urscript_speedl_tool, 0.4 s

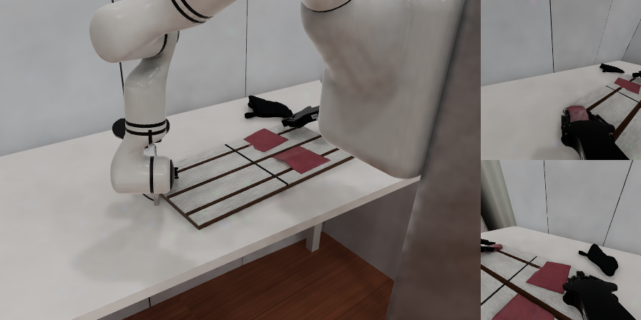R 128 536 1114, -76 49 44, 48 -4 88, 0. L -175 546 864, -13 53 84, 99 0 15, 48. Camera 576, 1 51 86, 100 -1 0

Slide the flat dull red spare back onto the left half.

speedl(in_tool([0.000, 0.000, 0.000, 0.00, 0.00, 0.00]), a=5) # right
rq_move(255) # right
speedl(in_tool([0.001, -0.002, 0.000, 0.00, 0.00, 0.00]), a=5) # left
rq_move(95) # left
